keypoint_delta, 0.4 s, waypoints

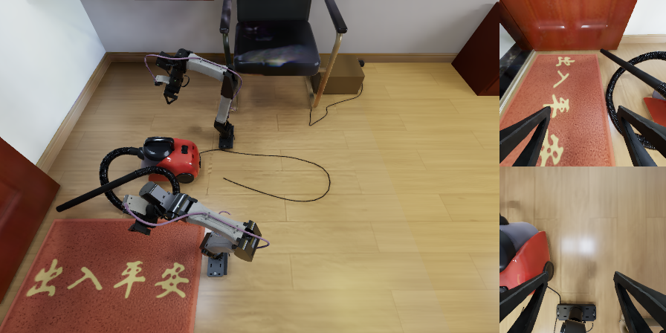R -419 850 1048, -45 89 -3, 0 3 100, 90. L -417 839 362, -85 53 -1, 0 1 100, 90. Camera 1146, 0 82 57, 100 0 0

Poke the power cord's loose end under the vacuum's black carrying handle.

R503507496504494492476494476 L494501534515513512509523512
